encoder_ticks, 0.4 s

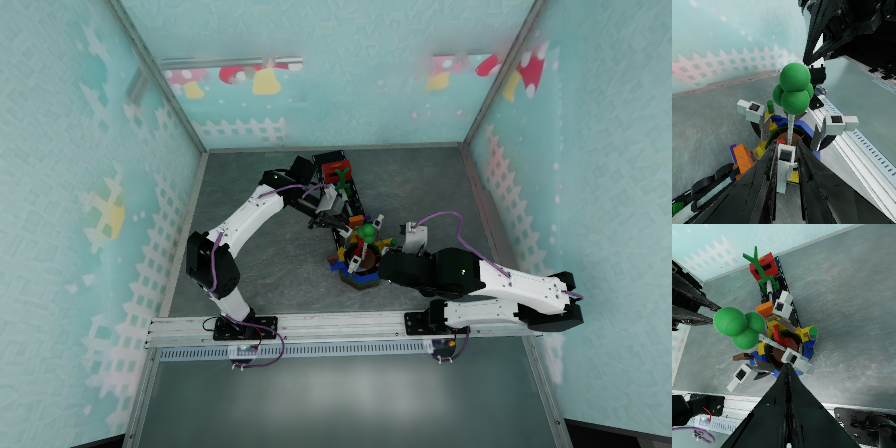R joints 79 57 70 -79 39 76, 142 -143 265, 68 19 -70, -1 -96 -27, 0. L joints -32 100 90 -59 62 66, 236 -17 247, -33 -84 -43, -93 36 1, 19. Camera -148 6 953, 48 0 -88, -2 -100 -1
2942,2694,2850,1153,2494,2916,0,1684,3182,3075,1372,2756,2798,19

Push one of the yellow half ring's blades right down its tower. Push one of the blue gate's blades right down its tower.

2919,2674,2817,1189,2527,2899,0,1683,3169,3072,1382,2744,2793,19
